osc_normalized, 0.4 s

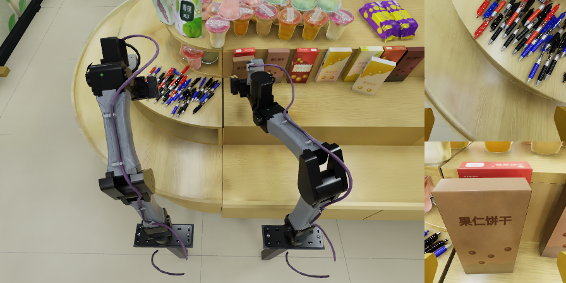R 509 -76 271, 96 12 -25, 12 -99 1, 93. L 364 293 351, 56 9 -83, 17 -99 0, 92. Camera -162 34 944, 51 3 -86, 1 -100 -2

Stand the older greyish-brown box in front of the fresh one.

[0.208, 0.081, -0.012, 0.017, -0.031, 0.002, -1.00, 0.000, 0.000, 0.000, 0.000, 0.000, 0.000, -1.00]
